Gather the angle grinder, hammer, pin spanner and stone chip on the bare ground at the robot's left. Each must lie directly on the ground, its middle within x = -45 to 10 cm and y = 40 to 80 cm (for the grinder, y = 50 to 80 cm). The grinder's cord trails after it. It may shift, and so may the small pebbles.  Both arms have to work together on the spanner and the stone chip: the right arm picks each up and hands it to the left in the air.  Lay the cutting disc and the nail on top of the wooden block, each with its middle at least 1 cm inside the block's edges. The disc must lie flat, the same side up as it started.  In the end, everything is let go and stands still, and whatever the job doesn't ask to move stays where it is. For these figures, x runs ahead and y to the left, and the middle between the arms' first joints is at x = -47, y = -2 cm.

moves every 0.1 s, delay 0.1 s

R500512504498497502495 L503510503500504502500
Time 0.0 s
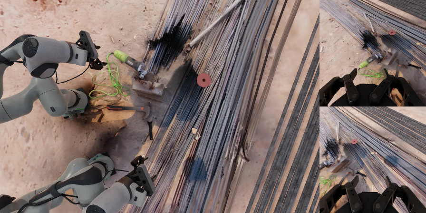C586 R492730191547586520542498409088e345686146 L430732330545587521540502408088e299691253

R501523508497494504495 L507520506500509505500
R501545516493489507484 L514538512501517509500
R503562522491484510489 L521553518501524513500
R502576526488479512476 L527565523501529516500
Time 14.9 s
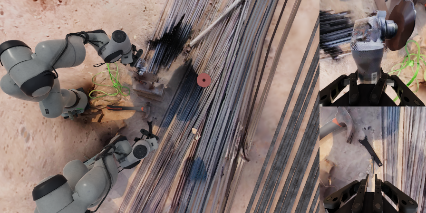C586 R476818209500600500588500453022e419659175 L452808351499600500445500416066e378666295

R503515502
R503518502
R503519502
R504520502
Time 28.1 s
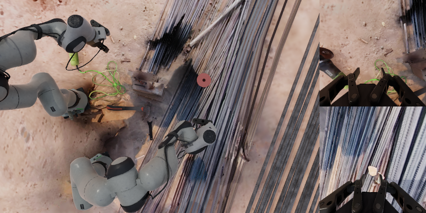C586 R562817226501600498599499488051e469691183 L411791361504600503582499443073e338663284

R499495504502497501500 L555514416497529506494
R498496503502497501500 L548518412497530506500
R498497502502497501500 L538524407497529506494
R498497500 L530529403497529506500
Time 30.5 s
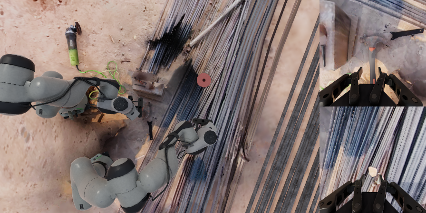C586 R562816227500600501600500491051e469691182 L453813268500600501495501400057e371663279

hold
L502496500
L502495500
L501495500
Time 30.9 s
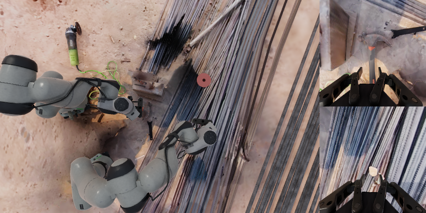C586 R562816227500600501600500491051e469691182 L453814268499600500495500400057e373664279

L501495500
L500496500
L499496501
L498497501
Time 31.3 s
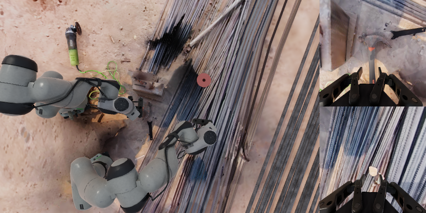C586 R562816227500600500600500491051e469691182 L454814268499600500495500400057e373664279

L498497501
L498497501
L497498501
L497499501
L496500501
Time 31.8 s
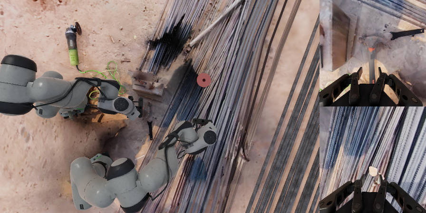C586 R562816227500600500600500491051e469690182 L454813268500600500495500400057e372664279

L495501501
L496501501
L497500501
hold
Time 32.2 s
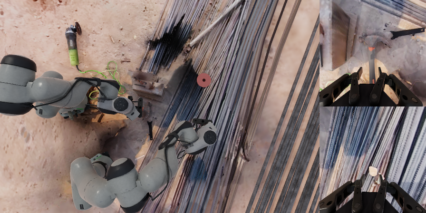C586 R562816227500600500600500491051e469690182 L454813268500600500495500400057e372664279

hold
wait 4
L500504500
L499506500
L499507499
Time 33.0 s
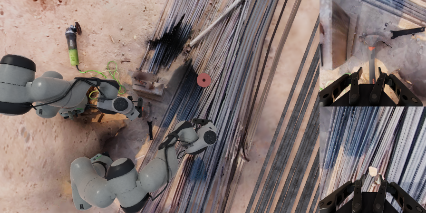C586 R562816227500600500600500491051e469690182 L453813268499600500495500400057e371664279

L500510499
L501512498
L502512498
R501503501500501501500 L504514498
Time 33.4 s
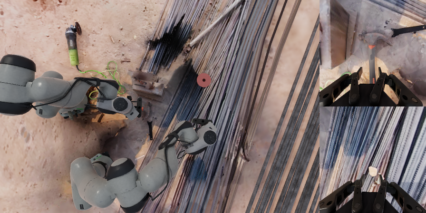C586 R562816227500600500600500491051e469690182 L451814268498600500495500400057e371664279

R502506502500502501500 L505516497
R502507502 L506517497
R503510502499503500500 L506519497
R503513503499504500500 L507521497
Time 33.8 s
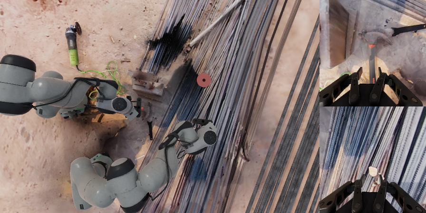C586 R562816227500600501600500490051e469690182 L451815269499600500495500400057e371664279

R504514504500504500500 L507521497
R504516505500504500500 L507522497
R505517505500505500500 L507522497
R506515504500505500500 L507521497
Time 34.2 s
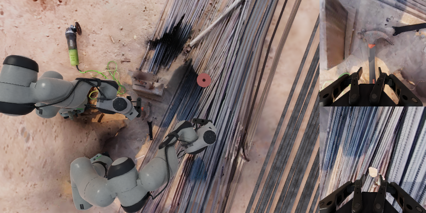C586 R562818227500600500599500489051e469691182 L451817269499600500495500400057e373664279

R507515504500505500500 L507521497
R507514505500504500500 L507522497
R508513505500504500500 L508521497
R508512505500503500500 L508521497
